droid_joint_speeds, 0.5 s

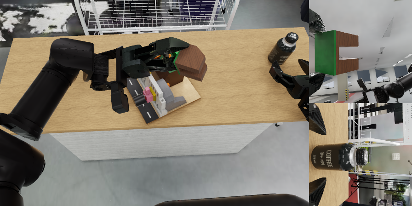R joints -10 -61 31 -88 -65 -4 -13, 622 -438 158, 97 0 -26, 0 -100 -1, 84. L joints -62 26 -61 -54 -57 -65 43, 503 -52 369, -3 -96 29, 14 -29 -95, 70. Camera 136 55 827, 45 -2 -89, -5 -100 0

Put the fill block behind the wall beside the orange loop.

[0.03, 0.03, -0.07, -0.01, 0.04, 0.04, 0.01, 0.11, -0.66, -0.24, -0.48, 0.22, -1.14, 0.09, 0.56, 0.69]
